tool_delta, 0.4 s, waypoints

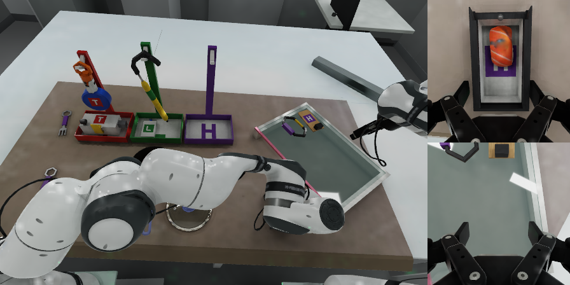R 583 638 502, -10 97 24, 92 0 39, 80. L 287 826 240, -3 97 25, 100 2 5, 88. Camera 851, 4 82 57, 100 -5 0

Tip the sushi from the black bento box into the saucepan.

R500500500500500500499 L501504504498501499499
